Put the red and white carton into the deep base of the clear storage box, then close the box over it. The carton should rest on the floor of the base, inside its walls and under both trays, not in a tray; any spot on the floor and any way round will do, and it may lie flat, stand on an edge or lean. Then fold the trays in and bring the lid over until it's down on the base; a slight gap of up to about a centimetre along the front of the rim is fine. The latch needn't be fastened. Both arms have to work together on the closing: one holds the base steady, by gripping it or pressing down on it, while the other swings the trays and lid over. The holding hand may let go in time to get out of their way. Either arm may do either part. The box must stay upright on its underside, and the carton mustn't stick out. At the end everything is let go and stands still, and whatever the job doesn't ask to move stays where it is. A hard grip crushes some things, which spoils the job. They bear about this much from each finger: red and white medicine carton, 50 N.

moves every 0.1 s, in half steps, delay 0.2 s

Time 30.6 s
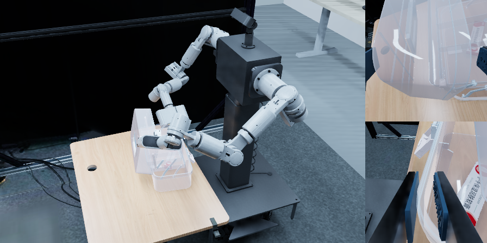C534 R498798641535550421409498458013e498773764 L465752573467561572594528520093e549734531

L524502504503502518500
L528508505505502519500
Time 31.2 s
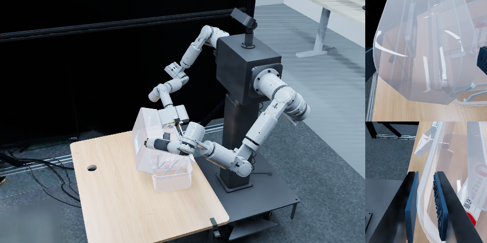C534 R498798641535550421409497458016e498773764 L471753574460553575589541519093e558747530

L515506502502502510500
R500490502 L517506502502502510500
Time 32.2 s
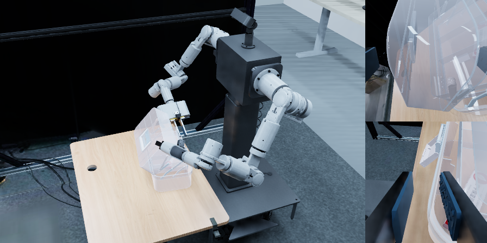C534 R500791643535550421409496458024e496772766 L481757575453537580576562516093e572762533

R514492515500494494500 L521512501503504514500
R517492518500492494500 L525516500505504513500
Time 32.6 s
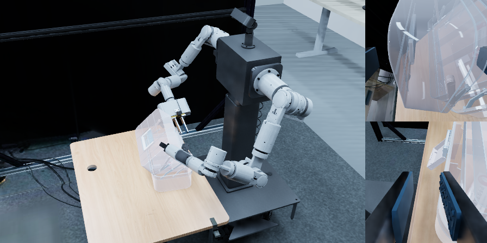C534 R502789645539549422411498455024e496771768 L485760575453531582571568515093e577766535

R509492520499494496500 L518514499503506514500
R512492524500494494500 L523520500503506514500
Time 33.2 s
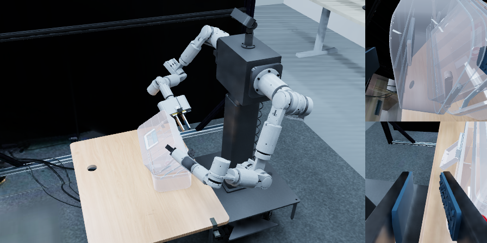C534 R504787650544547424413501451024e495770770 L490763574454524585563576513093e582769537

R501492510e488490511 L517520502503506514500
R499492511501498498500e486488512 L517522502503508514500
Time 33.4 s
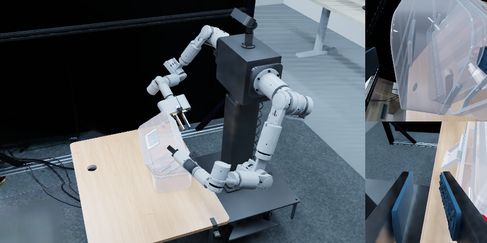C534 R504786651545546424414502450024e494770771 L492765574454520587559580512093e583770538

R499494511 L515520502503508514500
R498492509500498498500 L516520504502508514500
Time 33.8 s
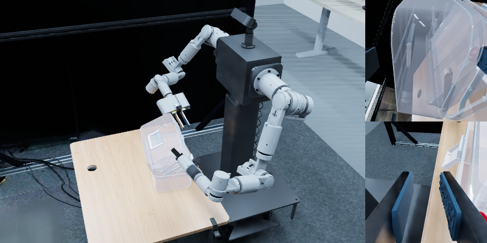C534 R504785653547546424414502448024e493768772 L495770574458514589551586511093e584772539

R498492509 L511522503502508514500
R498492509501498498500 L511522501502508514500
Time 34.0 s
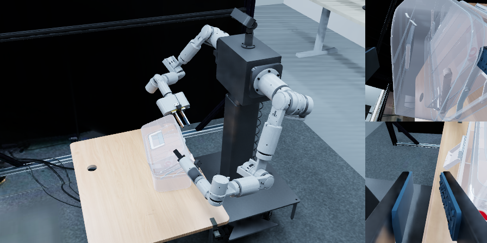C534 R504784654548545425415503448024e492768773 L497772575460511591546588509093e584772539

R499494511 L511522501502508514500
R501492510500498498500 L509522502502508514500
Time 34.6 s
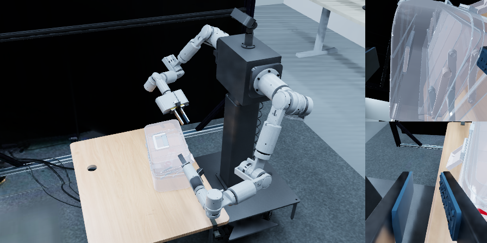C534 R503782657550545426416504446024e491767774 L500779575466505594532594507093e582771539

R499492511501498498505 L508498475
R498494509500498498508 L507490478
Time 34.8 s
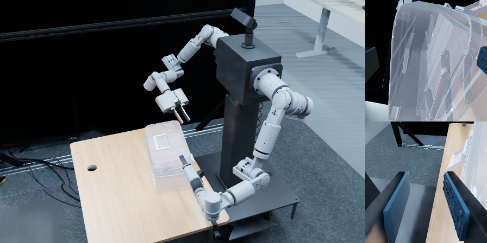C534 R503780658551544426417504445033e490766775 L501781574468503595530595507093e580770539

R500496506500500498508 L507484478
R500496506 L507482478
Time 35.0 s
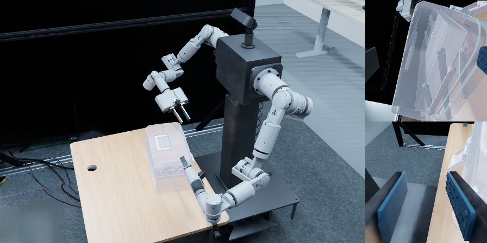C534 R503779659552544427417504444038e490766775 L502781572468504595530595507093e579769538

R500494506501498498500e489490507 L507484480
R500496506e489490505 L504488484e489494499
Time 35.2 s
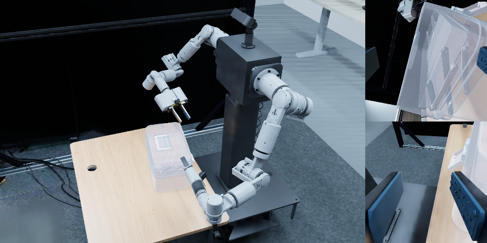C534 R502779660552544426417504444044e490765776 L503779570468504595529595506093e579768536

R499496504500500500509 L505486486e488494501
R501496504500498498509 L505482486
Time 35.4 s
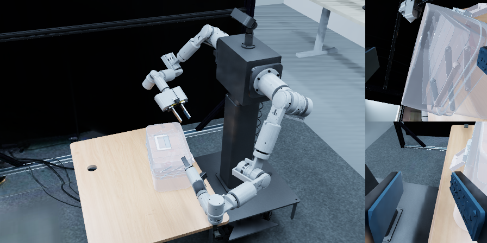C534 R503778660553544427417505444044e489765776 L503778568468504595529595506093e580767535

R501498504 L505484486
R499498504 L503486489
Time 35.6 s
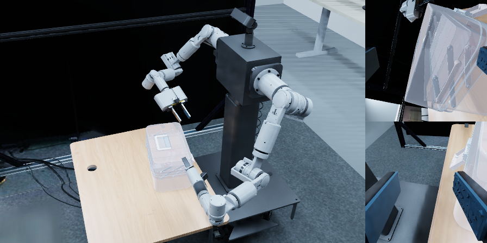C534 R502778661553543427418505443051e489764777 L504776566468503595530595507093e579767535

R499498504 L503486489
R500498502 L503488489
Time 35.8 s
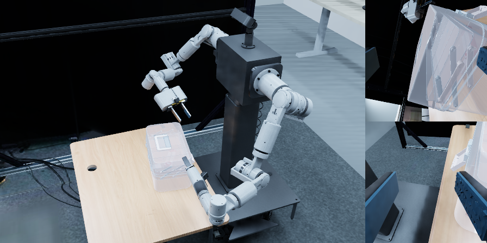C534 R502778661554543427418506443052e488764777 L505775565468503595530595507093e579766535

R500498502501498498500 L501490489
R499498502 L502490491e488494501
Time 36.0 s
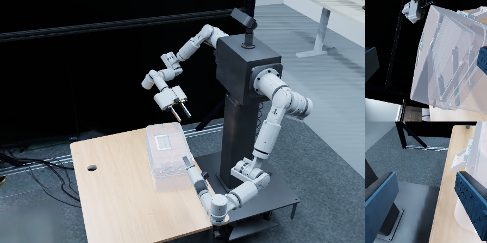C534 R502778661554543427418506443052e488764777 L505773564468503595530595507093e579766534

R500498502 L502490493e489496505
R500498502 L501492496
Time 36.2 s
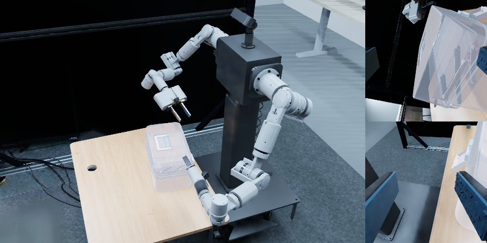C534 R502778662554543428419507442052e488764777 L505772563468504595529595506093e578765534

R500498502500498498508 L501494496
R501498504500498498508 L501494496
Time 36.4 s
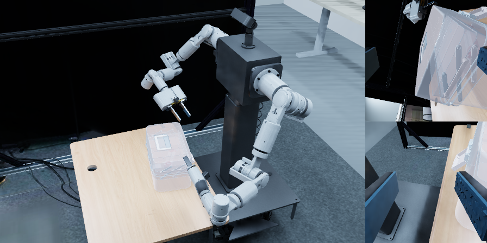C534 R502777662555543428419507442052e488764777 L505771562467504594530595507093e578765534

R501498504 L501492496
R500498502 L501492496
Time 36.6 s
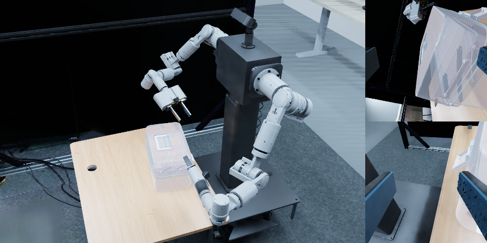C534 R502777662555542428419507441059e488764777 L506771562468504595530595507093e577765534

R500498502 L501494498
L501494498
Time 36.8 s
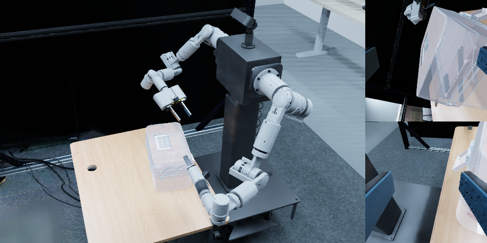C534 R502777662556542428419507441060e488764777 L506770561468503595530595507093e577765534

R500498502 L501494498
L501496496e489496505
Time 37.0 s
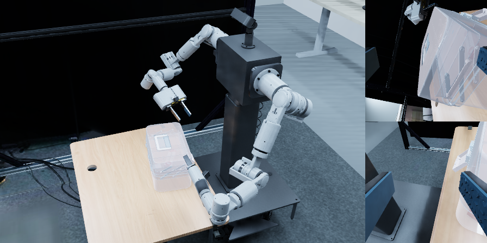C534 R502777663556542428419507441060e488763777 L506770561468503595530595507093e577765534

R499500502501498498500 L501496496e489496505
L500494498
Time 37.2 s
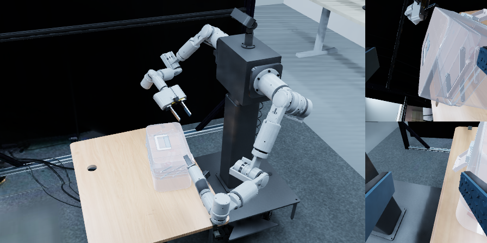C534 R502777663556542428419507441060e488763777 L506769560468504595530595506093e577764534

R500498502 L500496498
L501496498
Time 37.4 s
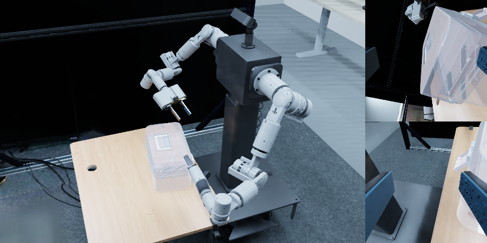C534 R502776663557542429420507441060e487763777 L506768560467504594529595507093e576764534

L501496498
R500498502 L500496498
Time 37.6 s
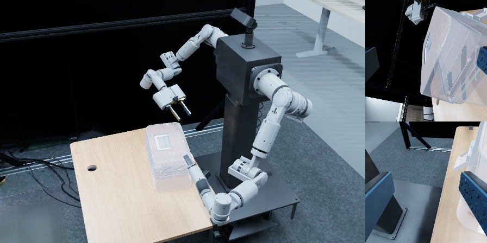C534 R502776663557542429420508441060e487763777 L506768560467504594530595507093e576764534

L500494498
L501494498
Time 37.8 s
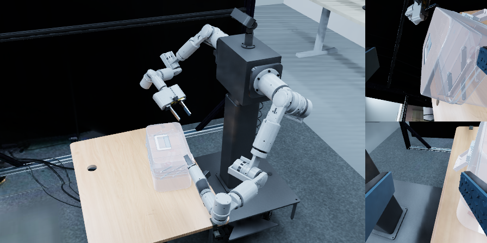C534 R502776663557542429420508441060e487763777 L506768560468504595530595507093e576764534

hold
hold
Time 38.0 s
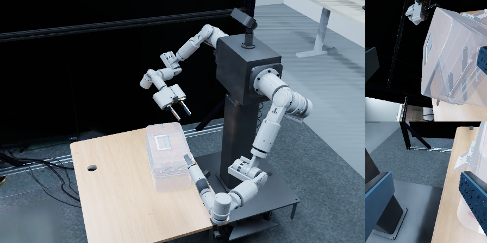C534 R502776663557542429420508441060e487763777 L506767560468503595530595507093e576764534

hold
hold
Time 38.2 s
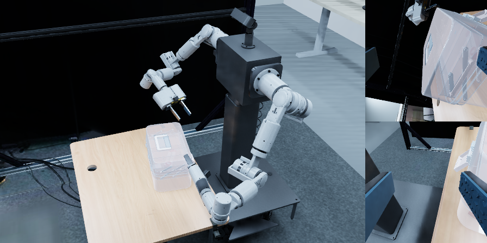C534 R502776663557542429420508441060e487763777 L506767560468503595530595507093e576764534

hold
hold
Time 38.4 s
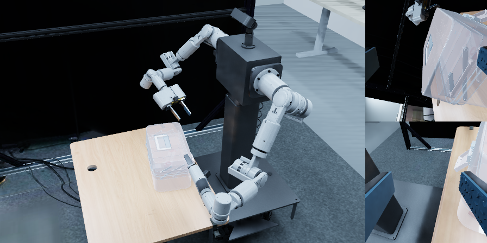C534 R502776663557542429420508441060e487763777 L506767560468503595530595507093e576764534

hold
hold
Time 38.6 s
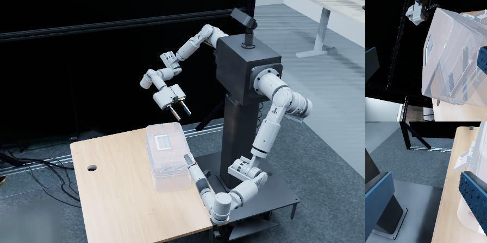C534 R502776663557542429420508441060e487763777 L506767560468503595530595507093e576764534

hold
hold
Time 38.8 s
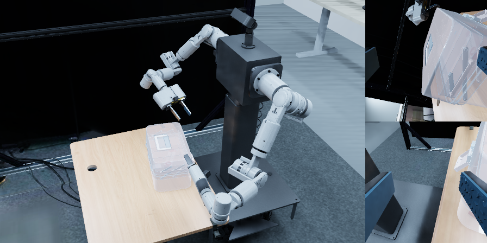C534 R502776663557542429420508441060e487763777 L506767560468503595530595507093e576764534

hold
hold
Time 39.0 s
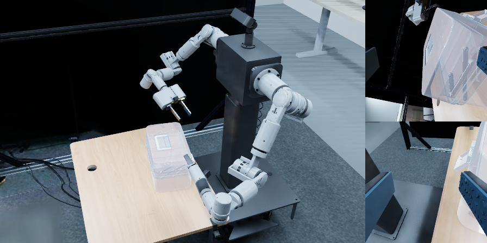C534 R502776663557542429420508441060e487763777 L506767560468503595530595507093e576764534

hold
hold
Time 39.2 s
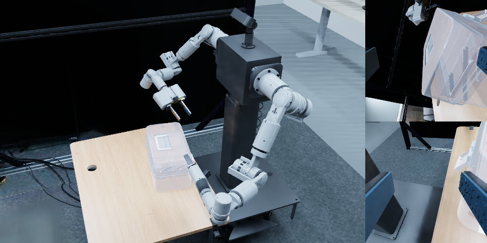C534 R502776663557542429420508441060e487763777 L506767560468503595530595507093e576764534

done
